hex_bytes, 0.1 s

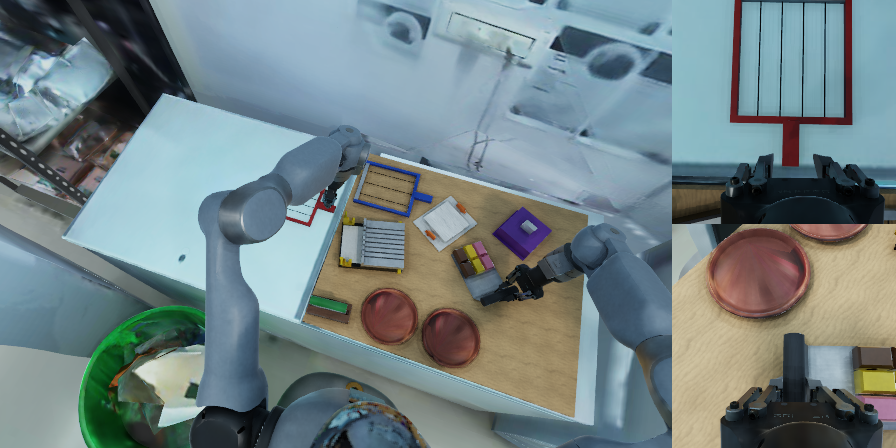R 450 1003 242, -36 92 -13, -34 0 94, 24. L -19 1011 541, -13 99 5, 32 0 95, 45. Camera 1068, 0 91 42, 100 0 0

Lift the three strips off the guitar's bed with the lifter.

800800800800800800FFF8077FB80C8008008008E8
